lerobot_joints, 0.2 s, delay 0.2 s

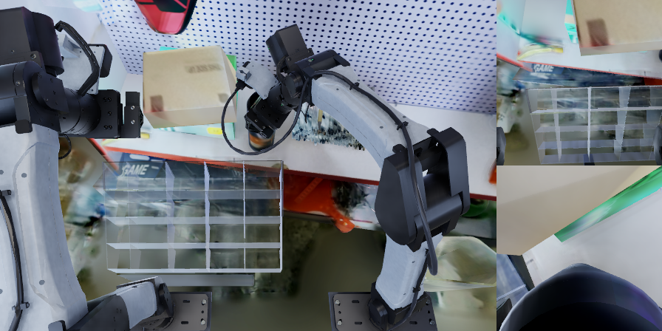R joints 26 113 95 -48 -16 -28, 404 19 143, 24 43 -87, 85 -53 -3, 83. L joints 12 77 99 -83 6 11, 280 270 320, 48 -1 -88, -1 -100 1, 98. Camera -30 34 798, 42 1 -91, 0 -100 -2
{"right_j1.pos": 25.6, "right_j2.pos": 112.8, "right_j3.pos": 95.1, "right_j4.pos": -47.6, "right_j5.pos": -16.3, "right_j6.pos": -28.3, "right_grip.pos": 84, "left_j1.pos": 12.0, "left_j2.pos": 77.2, "left_j3.pos": 98.6, "left_j4.pos": -83.2, "left_j5.pos": 6.5, "left_j6.pos": 11.2, "left_grip.pos": 100}

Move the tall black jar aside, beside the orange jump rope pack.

{"right_j1.pos": 25.6, "right_j2.pos": 112.7, "right_j3.pos": 94.7, "right_j4.pos": -46.5, "right_j5.pos": -14.6, "right_j6.pos": -27.0, "right_grip.pos": 60, "left_j1.pos": 12.0, "left_j2.pos": 77.2, "left_j3.pos": 98.6, "left_j4.pos": -83.2, "left_j5.pos": 6.5, "left_j6.pos": 11.2, "left_grip.pos": 100}
